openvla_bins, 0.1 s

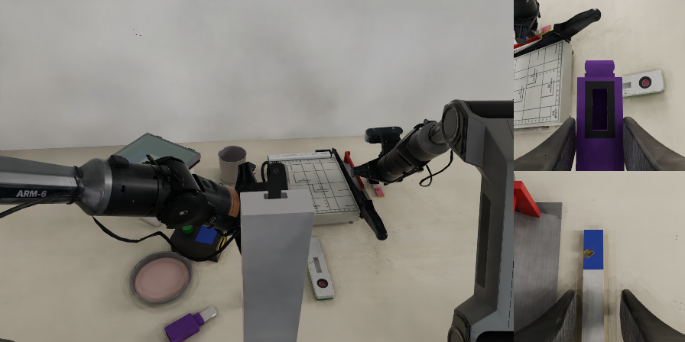R 295 15 981, -5 27 96, 100 -6 7, 30. L 33 85 626, 57 28 77, 8 92 -39, 31. Camera 603, 0 -79 -62

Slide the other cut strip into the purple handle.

128 128 128 128 128 128 74 128 128 128 128 128 128 0
